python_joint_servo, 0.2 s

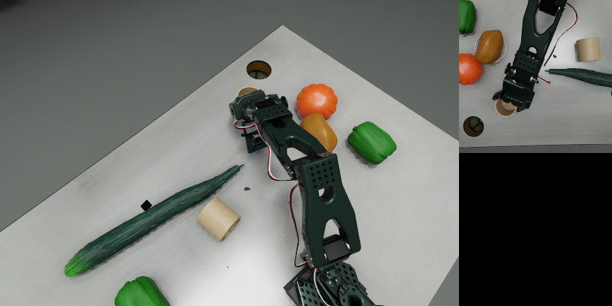R joints 20 52 -33 31 -87, 342 -130 41, 61 -22 -76, 34 94 0, 63. Camera 74 139 553, 34 -30 -89, -64 -77 2
arm.servo_j([0.350, 0.912, -0.584, 0.539, -1.514])
arm.gripper.move(0.063)

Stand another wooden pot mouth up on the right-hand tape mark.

arm.servo_j([0.354, 0.957, -0.601, 0.522, -1.521])
arm.gripper.move(0.059)
